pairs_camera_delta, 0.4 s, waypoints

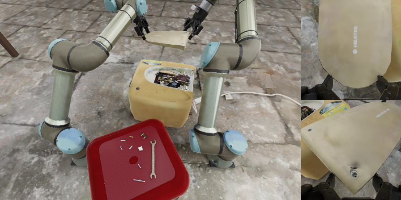R 242 -434 973, -50 71 50, -45 -70 56, 71. L -25 -441 996, 45 66 60, -31 75 -59, 81. Camera 888, -1 -61 -79

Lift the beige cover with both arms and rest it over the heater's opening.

R: position x=-3 y=+15 z=-17 rotation rx=+0.0 ry=-1.1 rz=-0.5 grip=-1 | L: position x=+3 y=+17 z=-23 rotation rx=+0.4 ry=-0.1 rz=-0.5 grip=-1
